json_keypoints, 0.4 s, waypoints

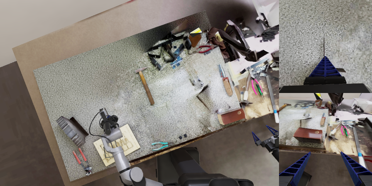R 339 -424 126, 75 29 -59, 38 -92 3, 103. L 468 619 34, 41 20 -89, 42 -91 -1, 1. Camera 568 389 1479, 4 0 -100, -4 -100 0
{"right": {"points": [248.6, -459.0, 196.8, 315.3, -367.3, 123.7, 362.1, -481.5, 127.4]}, "left": {"points": [418.0, 595.6, 141.0, 472.2, 609.7, 34.4, 463.3, 629.1, 34.5]}}

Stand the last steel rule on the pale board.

{"left": {"points": [419.1, 595.3, 163.5, 473.7, 609.8, 57.2, 465.4, 628.0, 57.3]}}
